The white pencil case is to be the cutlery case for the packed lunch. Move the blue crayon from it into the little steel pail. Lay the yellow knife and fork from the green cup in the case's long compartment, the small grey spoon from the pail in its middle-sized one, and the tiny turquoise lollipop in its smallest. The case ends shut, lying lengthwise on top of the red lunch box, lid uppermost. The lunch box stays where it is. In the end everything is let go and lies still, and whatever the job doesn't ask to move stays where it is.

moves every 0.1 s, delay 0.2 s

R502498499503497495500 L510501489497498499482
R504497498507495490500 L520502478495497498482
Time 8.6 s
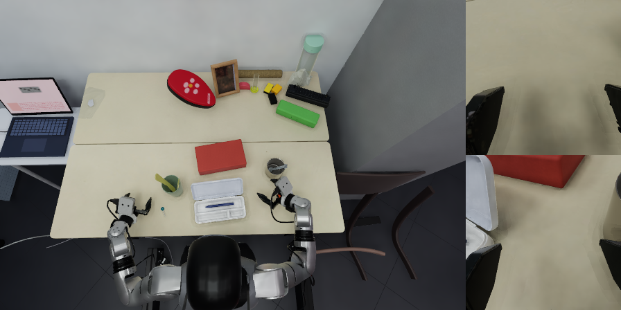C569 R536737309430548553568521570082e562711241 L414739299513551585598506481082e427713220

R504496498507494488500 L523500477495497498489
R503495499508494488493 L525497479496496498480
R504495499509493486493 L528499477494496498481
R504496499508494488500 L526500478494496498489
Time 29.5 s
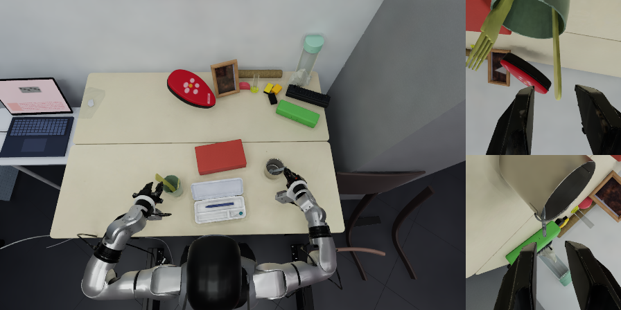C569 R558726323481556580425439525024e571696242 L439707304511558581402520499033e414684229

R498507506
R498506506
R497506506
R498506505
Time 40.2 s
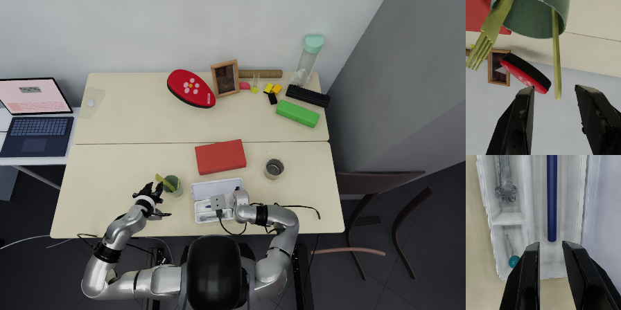C569 R504738291483598506485492599019e546697271 L439707305511558580402520499033e414684229

R500497503
R500498502
hold
hold
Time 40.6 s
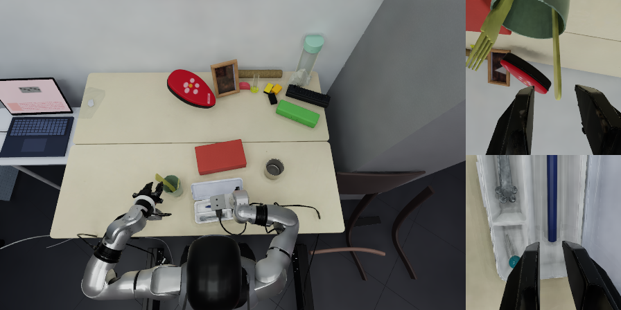C569 R504738291483598505485492599019e546697272 L439707305511558580402520499033e414684229

hold
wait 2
R499506502 L500506505500501500500
R498510503 L499511509499502499500
R497513502 L498514511499503500500
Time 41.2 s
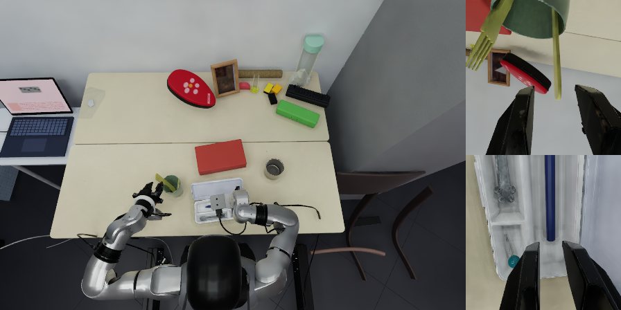C569 R504738292483598506486492599019e546697272 L439707305511558580402520499033e414684229

R496510501 L497513508
R497510501 L499511506
R497510500 L500508506
R498511499e500502499 L501507506
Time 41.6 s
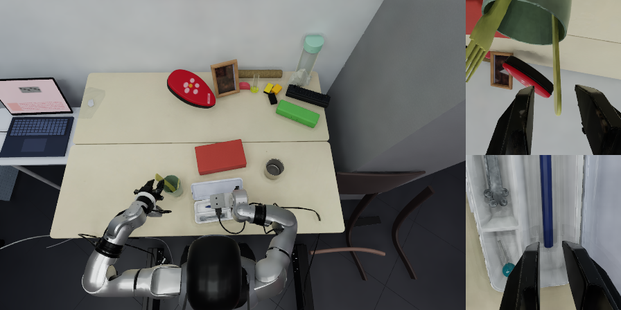C569 R504741293483598506487492599019e545699271 L439710308514558580402521502033e414684231

R498507499e501499500 L500506504
R498508497 L500506504
R498508498 L501505505
R498508499 L501505505
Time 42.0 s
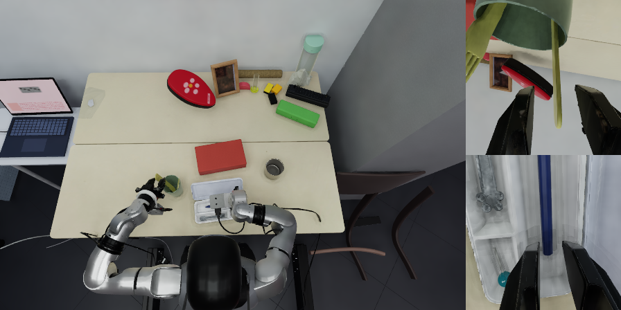C569 R503744293483598507487491599019e545699271 L439713310514559580402520502033e414685233

R498507497 L501505503
R498505497499498501481 L500503502499500499467
R498504497499498501481 L500501501500500499467
R498503497499499501492 L500501500500500499480
